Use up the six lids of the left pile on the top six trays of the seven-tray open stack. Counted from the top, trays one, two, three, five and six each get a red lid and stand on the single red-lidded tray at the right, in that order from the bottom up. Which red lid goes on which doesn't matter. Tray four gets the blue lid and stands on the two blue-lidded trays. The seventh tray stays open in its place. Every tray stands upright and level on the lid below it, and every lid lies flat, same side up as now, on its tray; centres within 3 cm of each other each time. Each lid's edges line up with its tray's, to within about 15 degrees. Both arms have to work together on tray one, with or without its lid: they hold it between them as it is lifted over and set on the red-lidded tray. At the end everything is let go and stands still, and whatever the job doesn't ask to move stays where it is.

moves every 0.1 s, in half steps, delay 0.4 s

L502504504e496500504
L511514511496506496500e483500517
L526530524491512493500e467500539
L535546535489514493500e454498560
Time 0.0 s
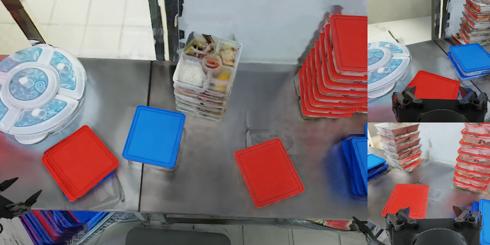C565 R631740288463556574589499545090e604717163 L382740307537559572590498456089e372708168

L545560541483518491500e446496576
L553574542479524492500e439490597
L557586542476526496500e439482613
L555598536470526502500e442474627
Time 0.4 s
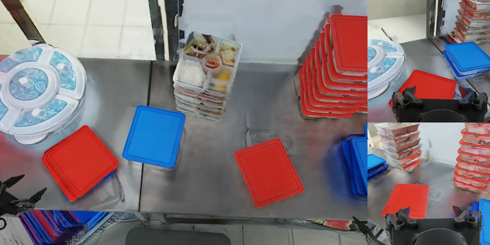C565 R631740288463556574589499545090e604717163 L386744310542560568587494451089e367707174

L546602528466526507500e449464638
L530606520465526513500e461452647
L509608511464526521500e474440650
L483600507464524531500e490430651
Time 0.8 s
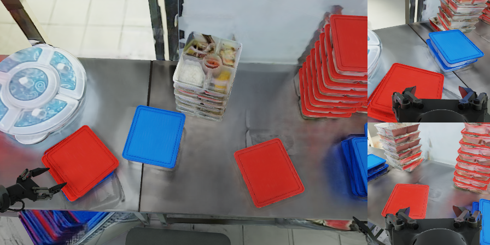C565 R631740288463556574589499545090e604717163 L397760318555568549577482439089e356704194

L452588506467520537500e505422644
L428572506471518540500e521418637
L394548510475514546500e534412622
L379518521480510550500e543412609
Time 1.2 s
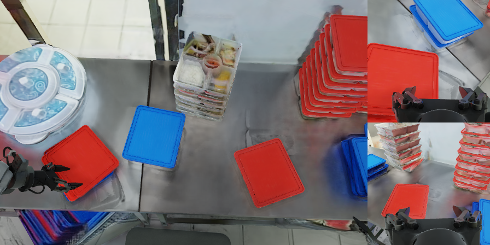C565 R631740288463556574589499545090e604717163 L403780322553583520567474431089e348694224

L374496526484508549500e549418594
L374476532489508545500e552424578
L382462531493504541500e551432562
L400456530497502534500e546444547
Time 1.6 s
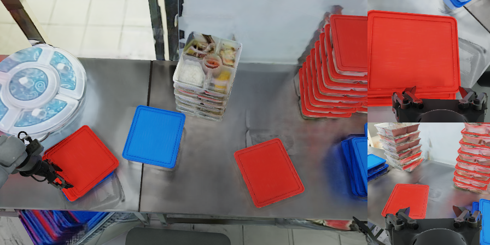C565 R631740288463556574589499545090e604717163 L387793323526596497565480427089e353677251

L428460526498502526500e535460533
L455474516499500516500e521478518
L480490506498500506500e509492507
L494498500
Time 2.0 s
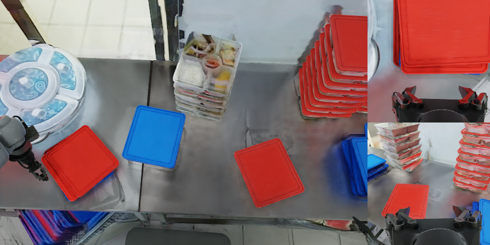C565 R631740288463556574589499545090e604717163 L364788329496599489566494425089e362663266

hold
hold
hold
hold
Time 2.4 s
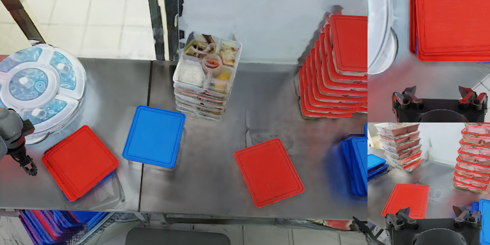C565 R631740288463556574589499545090e604717163 L356784332486598488565500424089e367658270

hold
L500512500500500500469
L500524500500500500469
L500530498500500500477
L500524500500498500494e524488526
L500526500e531484532
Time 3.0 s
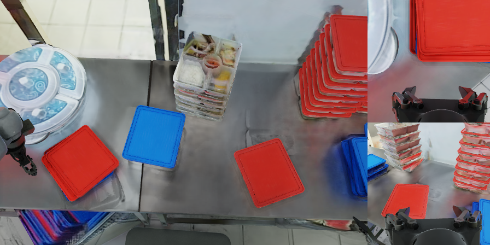C565 R631740288463556574589499545090e604717163 L356784332486598488565500424085e367658271

L492526499
L493532492
L498524496
L500524500e524494526
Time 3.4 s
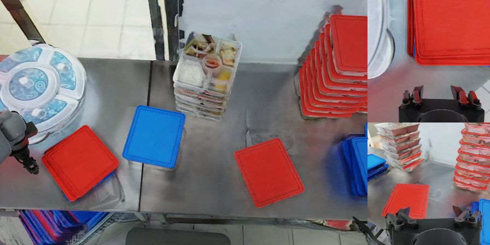C565 R631740288463556574589499545090e604717163 L357789333487598488566499424059e369659274

L500528500e531494532
L492528495
L492524495
L496524498
